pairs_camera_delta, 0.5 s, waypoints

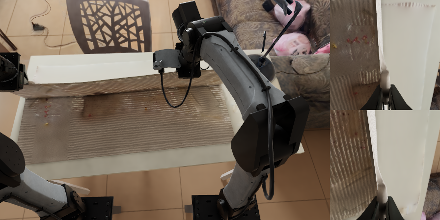R 58 -134 675, -10 11 99, -7 -99 10, 9. L -424 -87 620, -11 16 98, -6 -99 15, 9. Camera 728, 5 -43 -90

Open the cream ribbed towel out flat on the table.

R: position x=+1 y=-68 z=+30 rotation rx=+6.8 ry=+0.7 rz=+0.0 grip=-9 | L: position x=-2 y=-75 z=+38 rotation rx=+2.9 ry=+1.1 rz=-1.6 grip=-9
